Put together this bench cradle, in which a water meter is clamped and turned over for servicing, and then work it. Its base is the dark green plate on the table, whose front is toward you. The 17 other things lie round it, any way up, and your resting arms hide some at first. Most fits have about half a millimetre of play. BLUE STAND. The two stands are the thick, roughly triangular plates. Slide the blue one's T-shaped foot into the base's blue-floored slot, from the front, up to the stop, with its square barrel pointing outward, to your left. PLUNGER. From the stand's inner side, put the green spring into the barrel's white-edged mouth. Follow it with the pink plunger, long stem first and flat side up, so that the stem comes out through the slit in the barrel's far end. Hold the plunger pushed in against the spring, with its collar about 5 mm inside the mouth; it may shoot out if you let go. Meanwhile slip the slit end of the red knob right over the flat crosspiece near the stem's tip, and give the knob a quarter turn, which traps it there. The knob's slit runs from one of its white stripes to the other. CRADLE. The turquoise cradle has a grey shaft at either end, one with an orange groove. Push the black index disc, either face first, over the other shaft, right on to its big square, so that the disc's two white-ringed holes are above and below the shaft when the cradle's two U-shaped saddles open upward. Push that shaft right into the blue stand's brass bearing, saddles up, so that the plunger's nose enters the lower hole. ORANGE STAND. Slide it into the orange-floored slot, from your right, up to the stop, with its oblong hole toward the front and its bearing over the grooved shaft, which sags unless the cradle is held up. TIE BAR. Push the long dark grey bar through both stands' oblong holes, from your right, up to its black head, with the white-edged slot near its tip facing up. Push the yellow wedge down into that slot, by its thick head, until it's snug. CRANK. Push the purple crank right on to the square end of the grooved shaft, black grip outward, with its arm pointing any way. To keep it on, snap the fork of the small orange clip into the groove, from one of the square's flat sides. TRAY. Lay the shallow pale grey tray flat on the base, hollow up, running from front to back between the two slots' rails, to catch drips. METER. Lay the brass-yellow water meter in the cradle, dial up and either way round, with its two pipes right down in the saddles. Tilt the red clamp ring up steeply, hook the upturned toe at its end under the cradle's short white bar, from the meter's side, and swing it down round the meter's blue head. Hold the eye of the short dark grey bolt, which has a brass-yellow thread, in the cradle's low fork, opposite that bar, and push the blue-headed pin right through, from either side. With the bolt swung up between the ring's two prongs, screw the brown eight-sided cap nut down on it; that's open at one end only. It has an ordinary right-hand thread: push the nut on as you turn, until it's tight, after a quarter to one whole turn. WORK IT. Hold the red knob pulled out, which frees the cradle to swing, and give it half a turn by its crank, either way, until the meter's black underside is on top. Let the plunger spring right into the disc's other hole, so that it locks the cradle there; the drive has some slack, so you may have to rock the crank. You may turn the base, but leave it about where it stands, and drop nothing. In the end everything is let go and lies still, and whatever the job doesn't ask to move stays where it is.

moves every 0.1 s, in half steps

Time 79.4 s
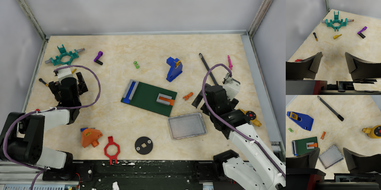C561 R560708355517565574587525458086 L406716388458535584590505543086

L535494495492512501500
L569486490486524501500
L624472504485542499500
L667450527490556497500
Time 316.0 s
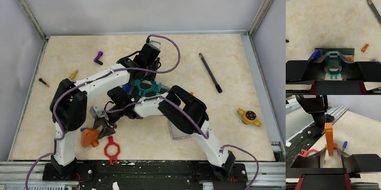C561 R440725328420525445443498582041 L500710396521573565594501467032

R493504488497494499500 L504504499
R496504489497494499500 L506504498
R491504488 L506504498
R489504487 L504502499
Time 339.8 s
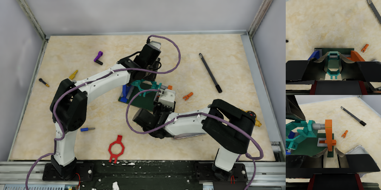C561 R519720361530533590595497469027 L500710396522573565594501467032

R495458442461486511500
R486458409434476528500
R477460385413470542500
R462460373402460562493
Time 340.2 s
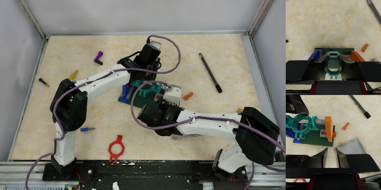C561 R517712350513559579598505479026 L500710396522573565594501467032

R452462371397456572493
R452468398408450578488
R446468422421444584492
R451470472452440587490
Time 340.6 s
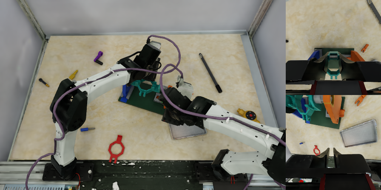C561 R515706340475584548592536484013 L500710396522573565594501467032

R458478508479438590494
R478494554508442583489
R491494587535448579493
R505496607556456566500
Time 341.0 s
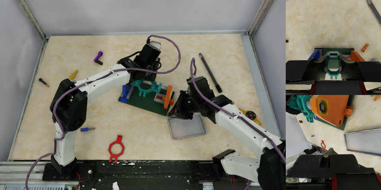C561 R520711347443573538576564489000 L500710396522573565594501467032

R516504614566464554500
R524508613573470540500
R531510614579478532500
R529524602569484523500
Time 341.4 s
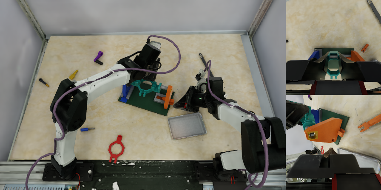C561 R528721361431554547563577504000 L500710396522573565594501467032

R522536590558490516500
R492522568542490509500
R471504552531492507500
R455480539527492504500
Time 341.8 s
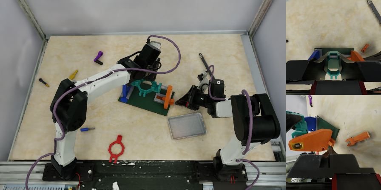C561 R529729369429547552561579512000 L500710396522573565594501467032

R449474535523494504500
R454476537519496504500
R458478540516500502500
R459476544516500502500
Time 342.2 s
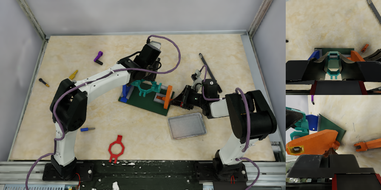C561 R523729369427546550560579514000 L500710396522573565594501467032

R457472544519498504500
R463472542519498504500
R468472538519496505500
R475472535519498504500
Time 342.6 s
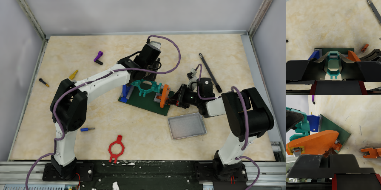C561 R519729370427546550560579515000 L500710396522573565594501467032

R481472533519498504500
R483472532519498504500
R484472532517498504500
R486472531517498504500
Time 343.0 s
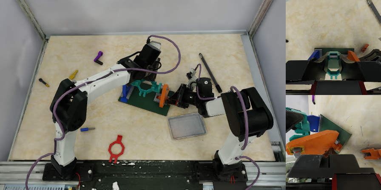C561 R518729371427546550560578516000 L500710396522573565594501467032

R486472531517498504500
R487472528517498504500
R491480521514498503500
R495488510510498503500
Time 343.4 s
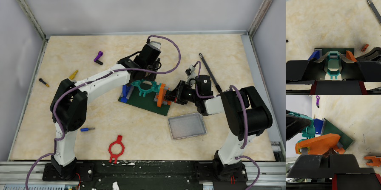C561 R517726374426542553559578520000 L500710396522573565594501467032

R497496503
R497496503
R497494503
R499494503
R520504486500496496500 L498500501500498500514
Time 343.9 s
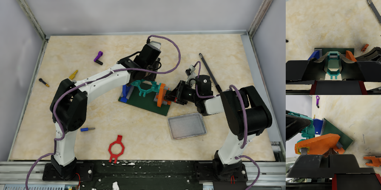C561 R517726374426542553559578521000 L500710396522573565594501467032

R544516470496494491500 L498500501500498500512
R579504467501496476500 L500500500500498500512
R610490462507496463500
R638478468516496447516 L492486490
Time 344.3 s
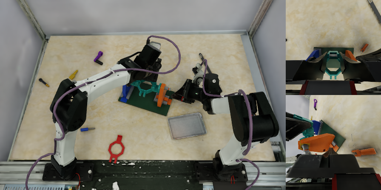C561 R528723375431545557567571524001 L500711395521574564595500468043

R654480472520496434516 L483474479501500504500
R669496482516496425540 L482462470
R675504488514498420533 L484446470504500500500
R677508487507496418540 L488456479
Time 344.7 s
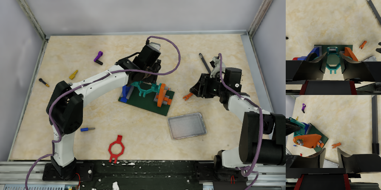C561 R553716379451554568586541530047 L500707391522574563594500467043

R677510485502494416538 L488472492
R667510489498494423535 L488486502
R656510493496496429519 L489494504
R612532491488498453506 L490494506
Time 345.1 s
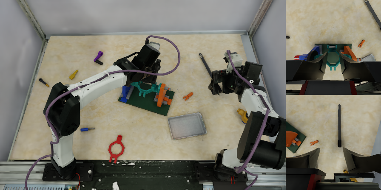C561 R578713383474563573596506529086 L499705390522574564594500467043

R572552487483500472500 L491494505
R534552478482500488500 L493492505
R517536476484500493500 L495492504
R509518479490500495500 L497492503
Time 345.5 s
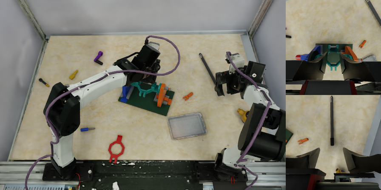C561 R584718383480568570596499528086 L498705390521574564595502468043

R507514478490498497500 L499494503
R505512479491498499500 L499496503
R503512480492498501500
R501512480492500501500
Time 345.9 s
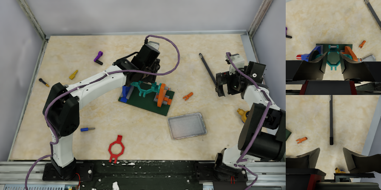C561 R585719382480569570596498529086 L498704390521573565595501468043

R500510483493500503500
R498506488
R497504493
R497502497
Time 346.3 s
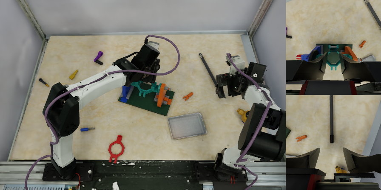C561 R585720381480571567596500529086 L498704390521573565595501468043

hold
hold
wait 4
R499518520506500498460
R499534537509502496460
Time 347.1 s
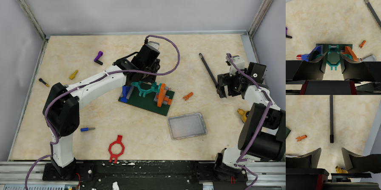C561 R585720381480571568596499529062 L498704390521573565595502468043

R500544543511502496471
R497552536507502497494
R495546526504504499500
R498538522
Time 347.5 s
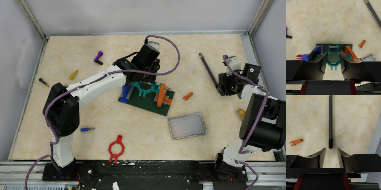C561 R584727386480569569595498530043 L498704390521573565595502468043

R496534517
R497528510
R498526505497504499500
R497526503496504500500
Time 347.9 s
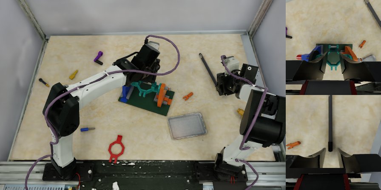C561 R584729388480569570595498530042 L498704390521573565595502468043

R494530502494504500500
R494528507496504500500
R495524508
R499516509
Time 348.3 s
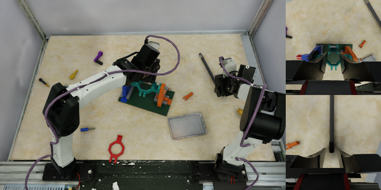C561 R583733388479570568595500530042 L498704390521573565595502468043

R501510508
R503508507
R502508506
R501508504
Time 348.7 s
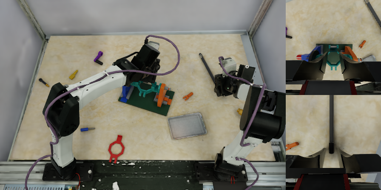C561 R583733389479570568595499530042 L498704390521573565595502468043

R501508502
R503508501
R502506499
R501506497
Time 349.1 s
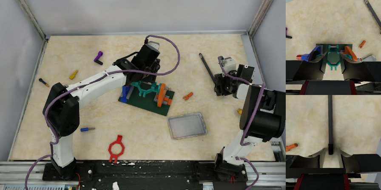C561 R583733390481570569596498528042 L498704390521573565595501467043

R500506496
R498504494
R498506494
R498504494
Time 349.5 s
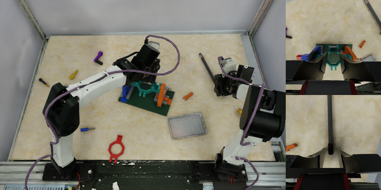C561 R583734389481570569596498528042 L498704390521573565595501467043

hold
hold
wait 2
R500498500498498501460
R500498500498498501460
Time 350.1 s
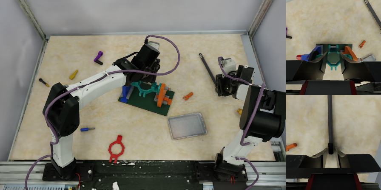C561 R583734389481570569596499528023 L498704390521573565595501467043

R500500500498498501472
R500500500498498501484
R500500500498498501484
R500498500498498501484
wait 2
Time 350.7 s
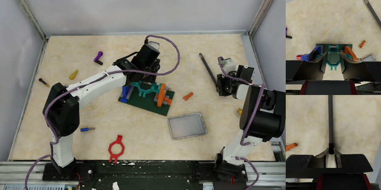C561 R583734389481570568596499528017 L498704390521573565595501467043

hold
hold
hold
hold
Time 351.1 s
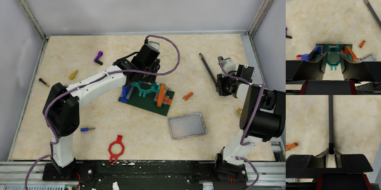C561 R583734389480571568596499529018 L498704390521573565595501467043

hold
R490482469486494501490 L489472461490508508500
R482464438469486503490 L477442425480518514500
R477430412457472504490 L496398396480536510500
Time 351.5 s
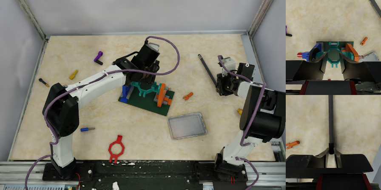C561 R582732387477575562595502532018 L497704387520577560593503465043

R474402394449462502490 L525350383487550499500
R474386388449452507490 L542398370491562493500
R472382384449446511490 L542472359487566494500
R467392371448436522490 L522580374484558502500
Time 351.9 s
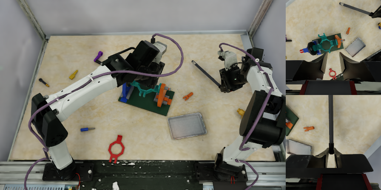C561 R580714377467586540586510550018 L502688370539577551581498442043

R461402361448430531490 L513646396483548506500
R457438362452422547490 L500666423483534511500
R454466365455418560490 L493650438485524510500
R453520372467426571490 L506580466494514502500
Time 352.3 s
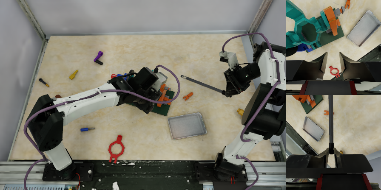C561 R579706363445583507561534571018 L498714356537586534571497430043

R451556379478438575490 L516534485499510496500
R448580394472464573490 L522506496502506495500
R444590406460484569490 L518502497500506496500
R445574436464494550490 L512504493
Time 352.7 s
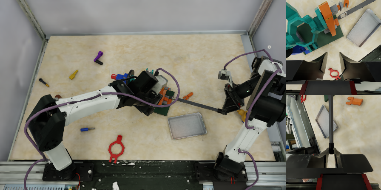C561 R574721350423561482532561572018 L499715356539585535570497429043

R444552455473498534490 L510506492
R458516474486500520490 L505508492
R470496484494502513490 L504508494
R477492485494502511490 L503506497
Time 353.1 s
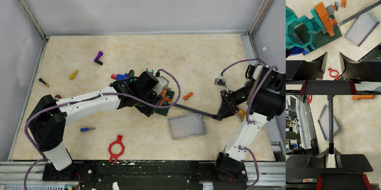C561 R571727348418553479526567569018 L500716355540585533569496428043

R480490482493502509490 L500506500
R480490482490502508490
R481490479490502508490
R483490483490500508490
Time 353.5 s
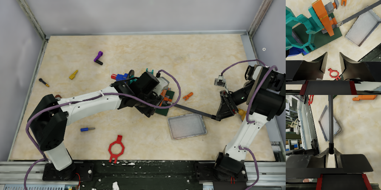C561 R570727347417552479525568569018 L500717355540586533569496427043

R488490485493500505490
R492490490495500504490
R495492491494500502490
R498492494
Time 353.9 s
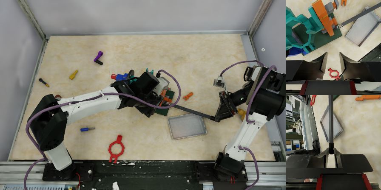C561 R568726346416550478524570567018 L500717355540586533569496427043

R499494496
R499496498
hold
hold
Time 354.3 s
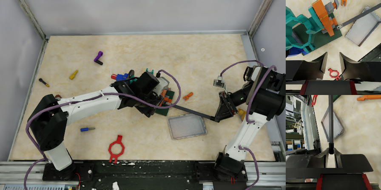C561 R568726345416549477523571567018 L500717355540586533569496427043

hold
R501500502500498496490
R500502504500496494490
R496502506500496494490
R494502507502496495490
R498502507502498495490
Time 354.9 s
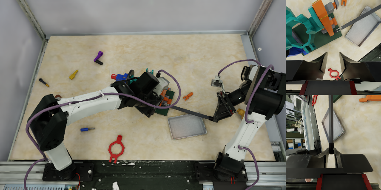C561 R566725345417549474522572566018 L500717355540586533569496427043

R503502507504500494490
R505502507504500494490
R507502508504500494490
R507502508505500496490
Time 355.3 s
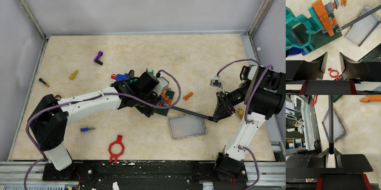C561 R566725345417549474522572566018 L500717355540586533569496427043

R507502508505500496490
R507502508505500496490
R507502508505500496490
R507504508505500496490
R507504506505500496490
R505504507
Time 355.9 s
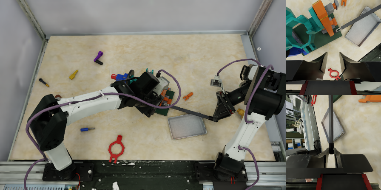C561 R566725346417550475523571567018 L501716355540586533569496427043

R504504505
R503502503
hold
hold
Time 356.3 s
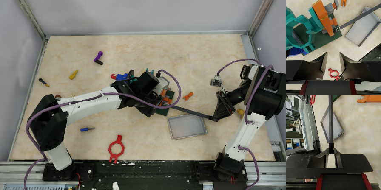C561 R567726346418551475523570567018 L501716355540586533569496427043

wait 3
R494500502
R490498506498502501490
R490498506
R484498508
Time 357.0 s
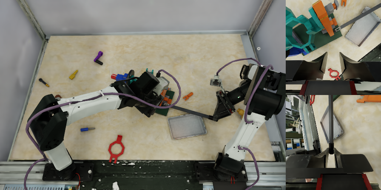C561 R566726346418552475524570567018 L501716355540586533569496427043

R480498510
R482498509
R478498511
R477498513501504504490
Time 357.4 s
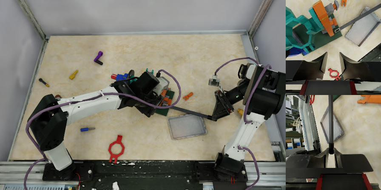C561 R565726347419552474524571567018 L501716355540586533569496427043

R475498514501504504490
R500500500500500500490
R500500500
hold
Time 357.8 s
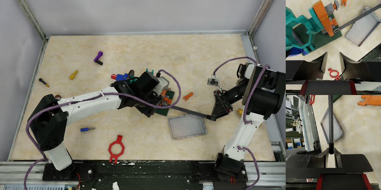C561 R565726347419552473524571567018 L501716355540586533569496427043

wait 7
R501504497
R504510494503500503490
R505510492
R506512489502500506490
R508510486
R509508484
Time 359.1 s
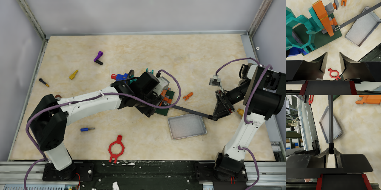C561 R567726347419553476524569569018 L501716355540586533569496427043

R509508484
R502506484495500504490
R496506484493500505490
R494504485493500505490
